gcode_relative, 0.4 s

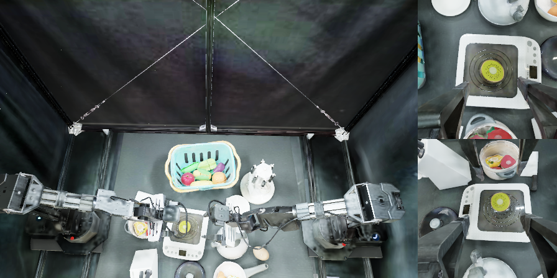R -17 0 165, -2 83 -56, 100 -4 -8, 62. L 0 105 128, 0 -60 -80, -100 1 0, 60. Camera -217 -6 1227, 45 0 -89, 2 -100 1

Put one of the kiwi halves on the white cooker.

T2 G91 G1 X0.3 Y0.4 Z-2.8 A0.0 B0.0 C0.0 S61.6
